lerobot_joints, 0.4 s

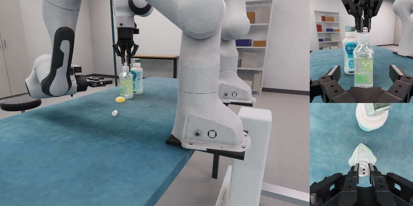R joints 31 -2 -9 -138 -1 136 56, 448 -70 186, 0 0 -100, -98 -20 0, 16. L joints 14 53 -13 -97 -58 82 104, 495 31 103, -44 -90 0, -90 44 1, 85. Camera -152 842 276, 42 -87 -27, -90 -44 0
{"right_j1.pos": 30.7, "right_j2.pos": -2.4, "right_j3.pos": -9.0, "right_j4.pos": -138.5, "right_j5.pos": -0.6, "right_j6.pos": 136.1, "right_j7.pos": 55.6, "right_grip.pos": 19, "left_j1.pos": 13.5, "left_j2.pos": 53.3, "left_j3.pos": -12.8, "left_j4.pos": -97.2, "left_j5.pos": -57.5, "left_j6.pos": 82.3, "left_j7.pos": 103.8, "left_grip.pos": 100}

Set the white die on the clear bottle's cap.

{"right_j1.pos": 30.4, "right_j2.pos": -1.6, "right_j3.pos": -8.3, "right_j4.pos": -138.1, "right_j5.pos": -0.6, "right_j6.pos": 136.4, "right_j7.pos": 55.8, "right_grip.pos": 0, "left_j1.pos": 13.5, "left_j2.pos": 53.3, "left_j3.pos": -12.8, "left_j4.pos": -97.2, "left_j5.pos": -57.5, "left_j6.pos": 82.3, "left_j7.pos": 103.8, "left_grip.pos": 100}
